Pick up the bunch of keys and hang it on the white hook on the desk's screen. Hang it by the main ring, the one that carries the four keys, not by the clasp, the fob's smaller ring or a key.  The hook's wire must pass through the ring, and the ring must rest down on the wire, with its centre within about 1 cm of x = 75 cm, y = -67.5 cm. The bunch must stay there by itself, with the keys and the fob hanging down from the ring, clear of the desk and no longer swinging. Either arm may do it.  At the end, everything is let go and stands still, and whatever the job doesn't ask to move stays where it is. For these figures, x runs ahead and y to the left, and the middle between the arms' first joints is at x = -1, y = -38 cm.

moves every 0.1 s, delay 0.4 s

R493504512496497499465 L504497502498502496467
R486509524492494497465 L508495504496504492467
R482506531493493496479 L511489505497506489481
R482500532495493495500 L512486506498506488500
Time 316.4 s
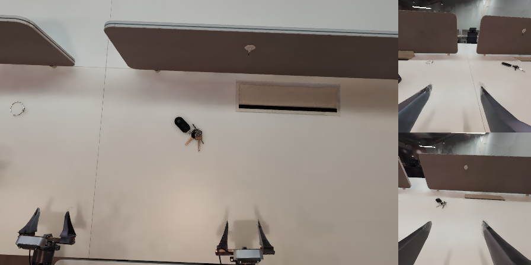C582 R531719211498509600600498502088 L384727218510511599599500490088

R482500533495493495500 L511487506498506488500
R489497522498495497500 L507489504499504492500
R488499522497495497500 L507490504499504492500
R483503528494493497500 L509489505498505491500
R480506532493492497500 L511488506497506489500
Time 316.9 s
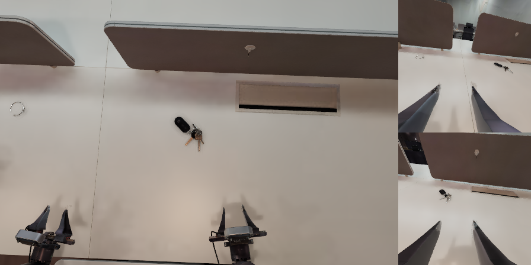C582 R523727223488528595599494514054 L389726220520517596597484483057

R486501521496494498500 L508489504499504492500
R486502522496494497500 L508490504498504492500
R483506527493493497500 L509489505497504490500
R480510531490491496500 L511487506497506488500
R486506520494494498500 L507489504499504492500
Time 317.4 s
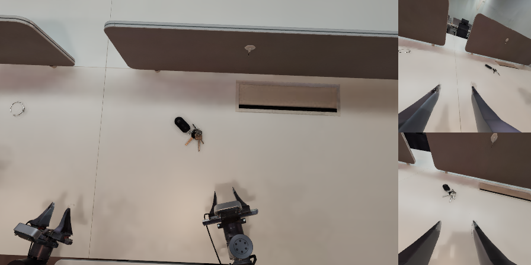C582 R517730234482539590597491523054 L393724222530519594593470477057

R486507519494494498500 L508489504499504492500
R483510525491493497500 L509489505497504490500
R479511530490491496500 L511487506497506489500
R486508518493493497500 L508490504499504492500
R486509517493493498500 L508490504499504492500
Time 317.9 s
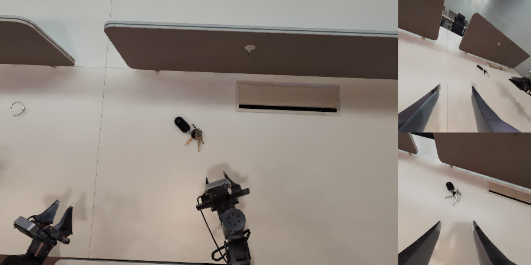C582 R510734246476550583594490533054 L397721224538521590586456474057

R483509524491493497500 L509489505497505490500
R480511529489491496500 L512487505497506489500
R486509517492493498500 L508489503499504492500
R487510516492494498500 L507489504498504492500
R483510522490493497500 L510488505497505490500
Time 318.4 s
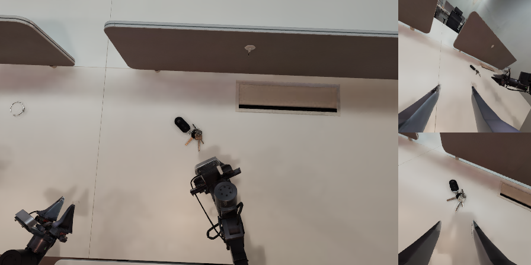C582 R503738259471562573590490544054 L401719226548520586576442471057

R479511528489491496500 L511487506497506489500
R486509515492493498500 L507490504499504492500
R487510514491493498500 L508489503499505492500
R483510522490492497500 L510488504498505491500
R481511525490492497500 L511487505497506490500
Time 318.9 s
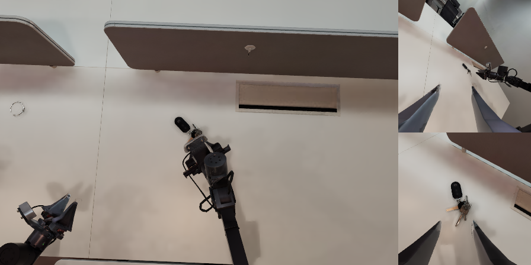C582 R496743272468573560584492554054 L406716228556519580564429471057

R486510513491494498500 L508489504498504492500
R489508509492495498500 L508490503498504492500
R490505510493495499500 L507490504498504492500
R490506510493495499500 L507489504499504492500
R491506506494495499500 L507490503499504493500
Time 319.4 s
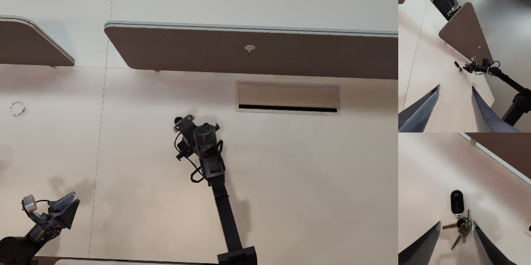C582 R489748282467582547578496562054 L410713230564515575552420471057

R493504503495496499500 L505491502500503495500
R493502502495497500500 L504492502500502496500
R495500500497498501500 L505492503500503495500
R497500496498498501500 L506491503499503494500
R498499497 L507490503499504494500
